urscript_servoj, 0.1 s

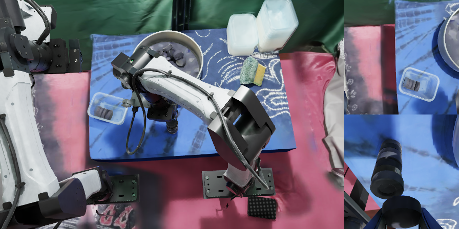R joints 48 103 83 -85 7 -28, 195 -15 118, -8 -28 -96, 97 -23 -2, 31. L joints 12 77 97 -83 6 11, 277 239 306, 46 -1 -89, -2 -100 1, 98. Camera -46 -12 869, 30 0 -95, -5 -100 -1
servoj([0.8395, 1.8017, 1.4449, -1.4816, 0.1245, -0.4872]) # right
rq_move(175) # right
servoj([0.2044, 1.3500, 1.6989, -1.4552, 0.1104, 0.1947]) # left
rq_move(0) # left

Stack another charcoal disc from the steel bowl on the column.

servoj([0.8677, 1.7653, 1.4289, -1.4748, 0.1039, -0.4374]) # right
rq_move(191) # right
